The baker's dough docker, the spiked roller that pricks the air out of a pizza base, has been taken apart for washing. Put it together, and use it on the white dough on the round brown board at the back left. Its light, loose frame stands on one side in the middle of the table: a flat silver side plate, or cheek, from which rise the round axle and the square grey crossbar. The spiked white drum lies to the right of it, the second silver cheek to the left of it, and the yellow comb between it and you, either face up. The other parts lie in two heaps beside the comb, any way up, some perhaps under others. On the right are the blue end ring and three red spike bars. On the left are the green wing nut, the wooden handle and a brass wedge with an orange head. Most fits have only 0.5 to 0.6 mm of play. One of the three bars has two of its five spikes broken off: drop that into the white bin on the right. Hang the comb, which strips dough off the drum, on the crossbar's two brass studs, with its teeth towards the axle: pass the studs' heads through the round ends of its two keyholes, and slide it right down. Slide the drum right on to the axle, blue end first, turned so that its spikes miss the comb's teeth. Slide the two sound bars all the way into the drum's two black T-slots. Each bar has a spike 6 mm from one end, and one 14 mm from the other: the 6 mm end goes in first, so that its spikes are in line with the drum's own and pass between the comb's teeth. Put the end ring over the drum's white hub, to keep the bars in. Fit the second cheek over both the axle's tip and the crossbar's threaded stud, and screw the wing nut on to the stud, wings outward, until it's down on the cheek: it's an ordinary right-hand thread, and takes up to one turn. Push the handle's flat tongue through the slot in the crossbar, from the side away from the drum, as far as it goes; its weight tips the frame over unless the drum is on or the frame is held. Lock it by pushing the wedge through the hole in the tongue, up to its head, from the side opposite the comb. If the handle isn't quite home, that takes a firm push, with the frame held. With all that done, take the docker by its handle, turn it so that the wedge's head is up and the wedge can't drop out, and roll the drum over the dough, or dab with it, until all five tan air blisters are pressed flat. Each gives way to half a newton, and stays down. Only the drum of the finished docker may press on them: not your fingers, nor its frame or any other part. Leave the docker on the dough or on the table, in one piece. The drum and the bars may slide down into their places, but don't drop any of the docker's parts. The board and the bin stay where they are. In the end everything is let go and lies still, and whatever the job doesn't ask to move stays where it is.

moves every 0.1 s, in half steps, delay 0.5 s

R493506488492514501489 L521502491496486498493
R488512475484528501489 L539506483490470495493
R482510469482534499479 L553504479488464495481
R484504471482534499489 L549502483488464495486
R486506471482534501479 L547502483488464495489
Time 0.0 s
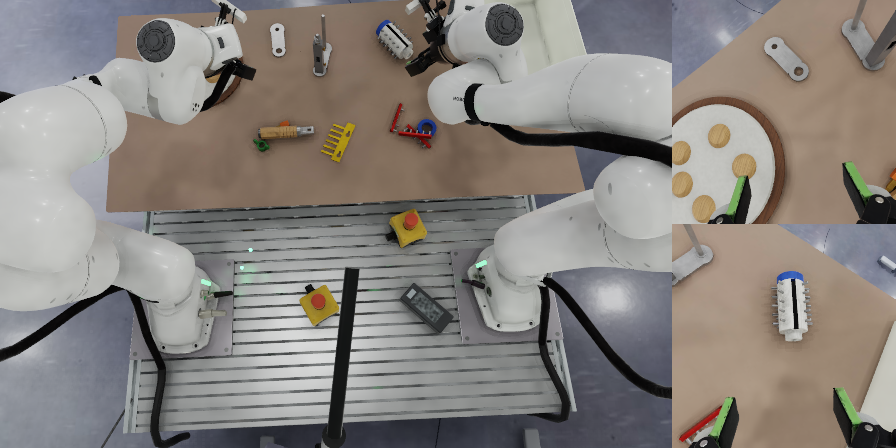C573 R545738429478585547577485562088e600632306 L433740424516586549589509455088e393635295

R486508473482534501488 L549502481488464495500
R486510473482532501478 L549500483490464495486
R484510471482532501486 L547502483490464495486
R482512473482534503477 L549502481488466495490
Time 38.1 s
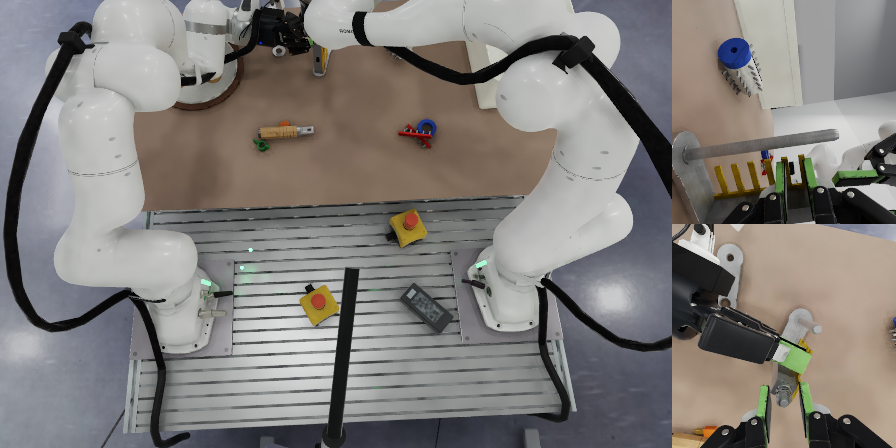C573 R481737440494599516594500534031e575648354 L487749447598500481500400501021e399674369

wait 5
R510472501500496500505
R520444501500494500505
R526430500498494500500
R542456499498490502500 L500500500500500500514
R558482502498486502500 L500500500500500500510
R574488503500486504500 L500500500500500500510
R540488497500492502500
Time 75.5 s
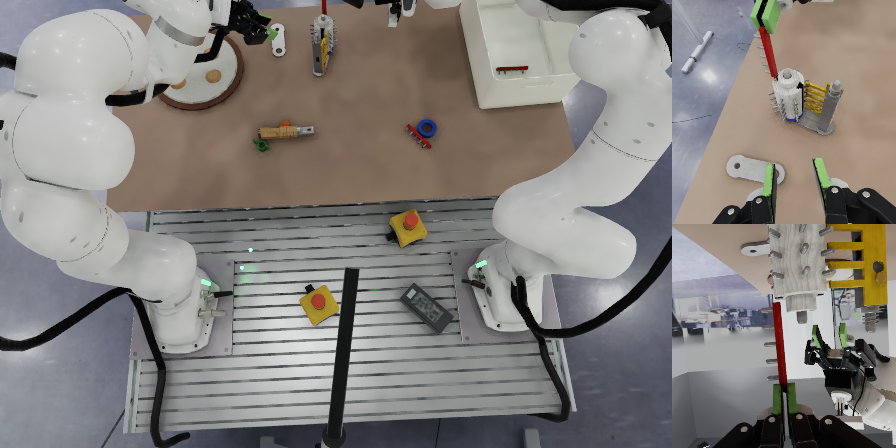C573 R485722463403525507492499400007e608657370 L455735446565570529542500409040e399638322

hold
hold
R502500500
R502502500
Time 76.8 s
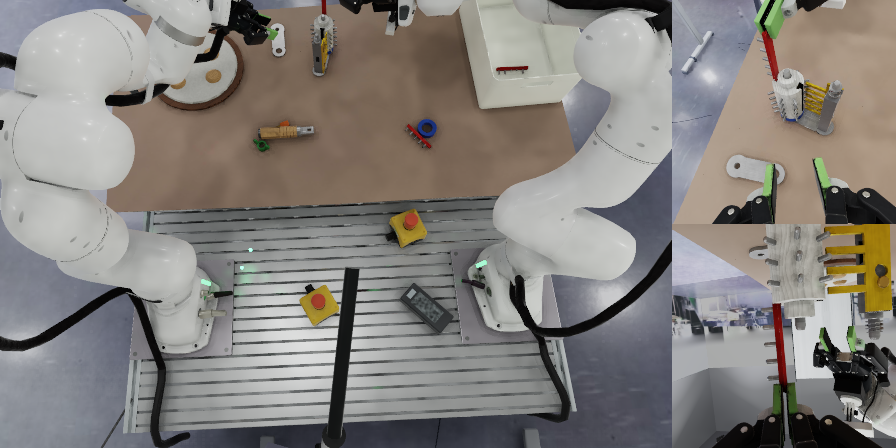C573 R485723462404525515484499401007e608655369 L455735446565570529542500409040e399638322

R500514502
R500524502
R500530502
R498528502
R498514502
R498514502
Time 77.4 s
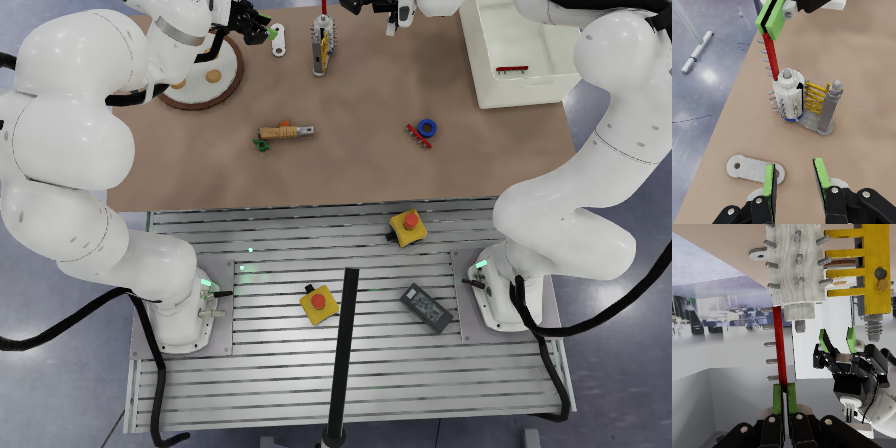C573 R485725462404525515484499401007e609656370 L455735446565570529542500409040e399638322

R500512502
R500518502
R500512502
R498508502
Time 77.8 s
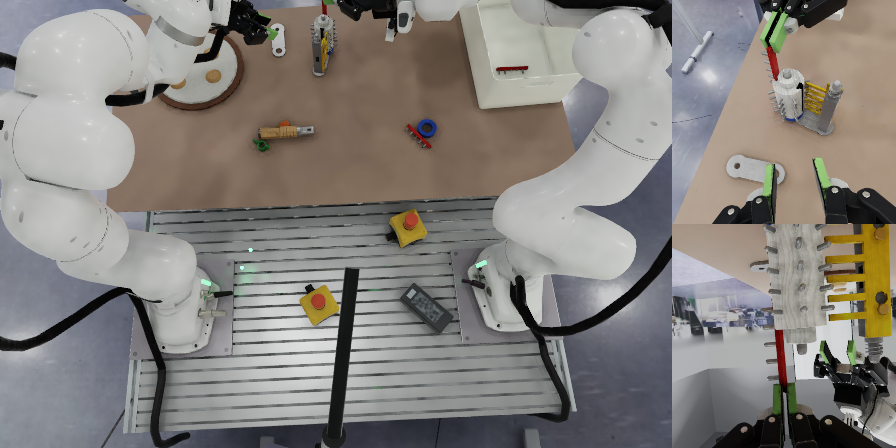C573 R485730462404525515484499401007e609659372 L455735446565570529542500409040e399638322

R498510502
R498516502
R500514502
R500506502500502500514
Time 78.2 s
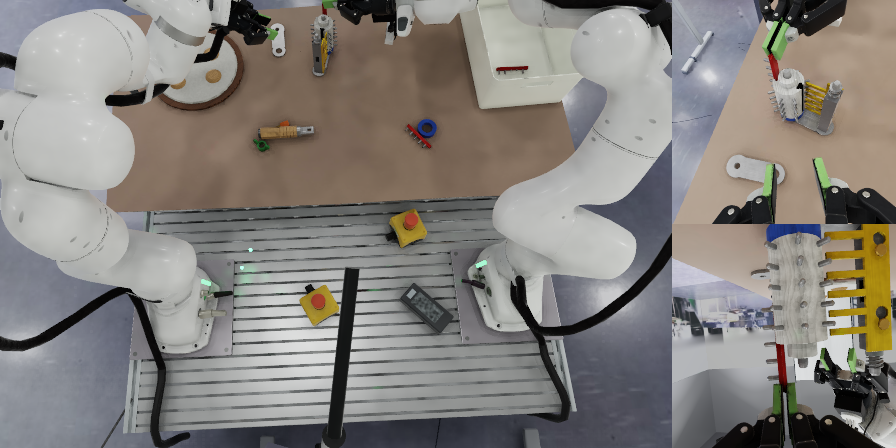C573 R486732462404525515484499401007e609660373 L455735446565570529542500409040e399638322

R498500502500502500510
R498498502500500500510
hold
hold
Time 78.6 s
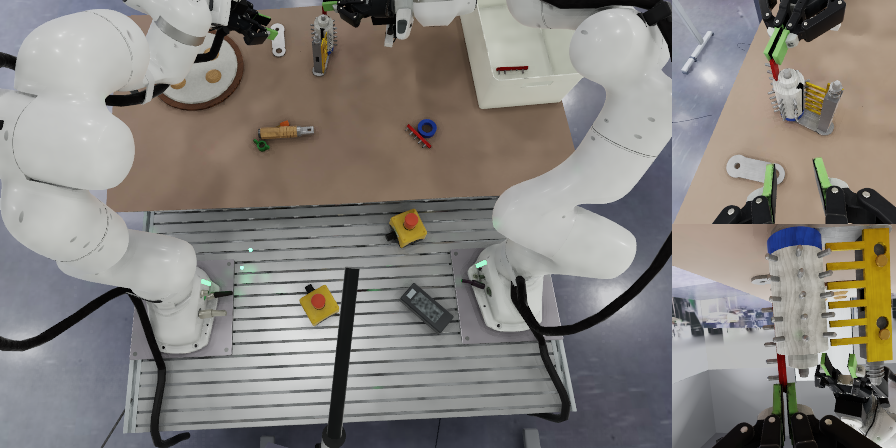C573 R485735462404525515484499401007e609661374 L455735446565570529542500409040e399638322

hold
hold
hold
hold
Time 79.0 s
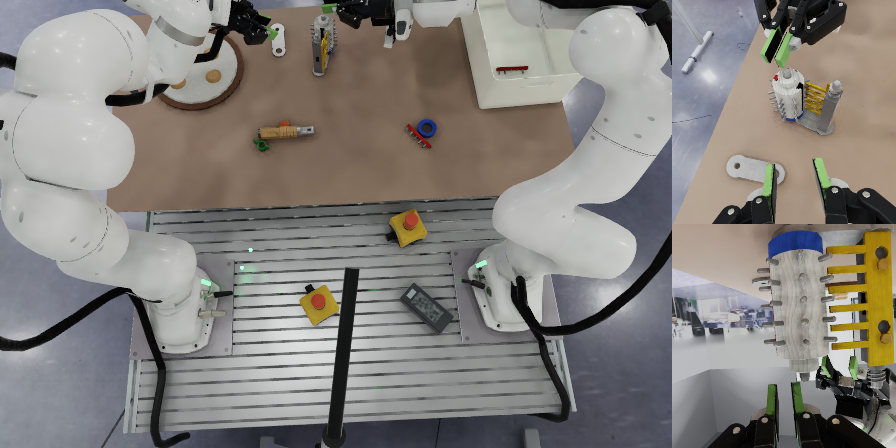C573 R485735463404525516484499401017e609661374 L455735446565570529542500409040e399638322

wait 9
R508472495504496500500
R515444489506494498500
R515452491
R520480475507486492500 L514498505501514510505
R524500466515474491500 L525496510503526520505
R539494462517468491500 L533494516500528524500
R539490458517470491500 L531498516501526522500
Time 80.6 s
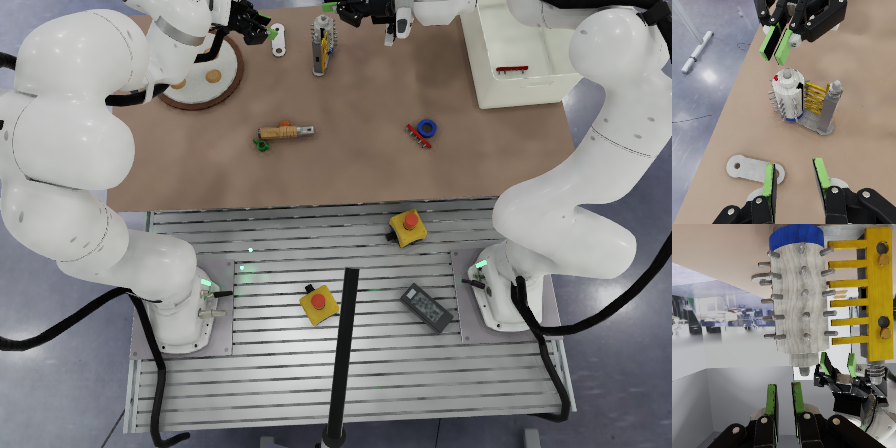C573 R486729462404524514486502401017e609659372 L455735446565570529542500409040e400638322

R535500452517472489500 L531494514503528522500
R537500454519472489500 L531492516503528522500
R537502454517472489500 L531492514500528524500
R535504458517472491500 L531494514500528524500
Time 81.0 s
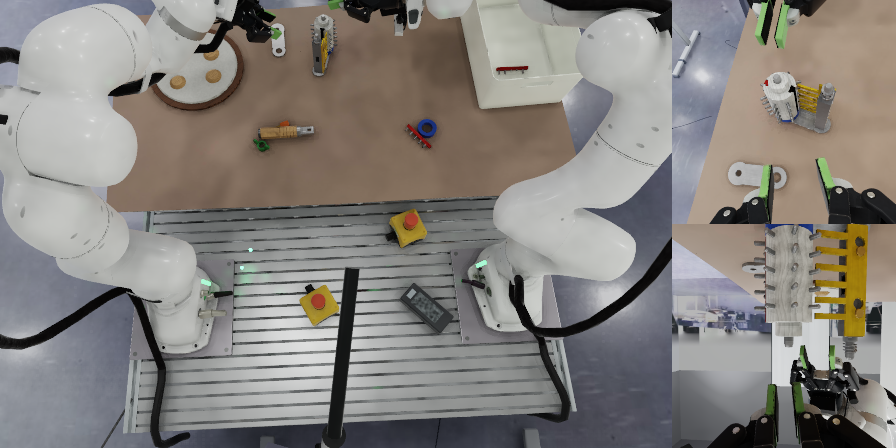C573 R491726457404529502502511401017e610654367 L459735447560577521528505404046e401639325

R533506460519472491500 L533492516502528524500
R535504458519470489500 L533494516503528522500
R535506460519470489500 L533496516503528522500
R533506460519470489500 L533496516503528522500
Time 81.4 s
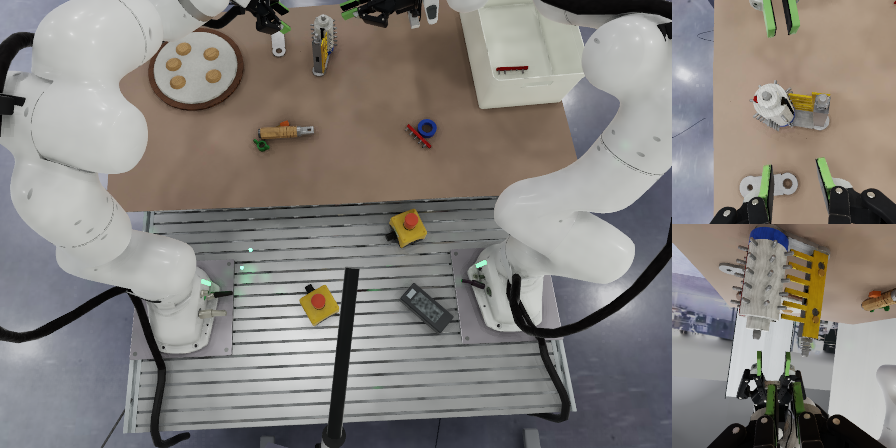C573 R498726447408537486524523406017e611650362 L465733449550586511505510401046e403642331

R533508462517472491500 L533496516502528524500
R533508460517472491500 L533498516500528524500
R535508460517472491500 L533500518501528522500
R535512458519472491500 L533502518503530522500
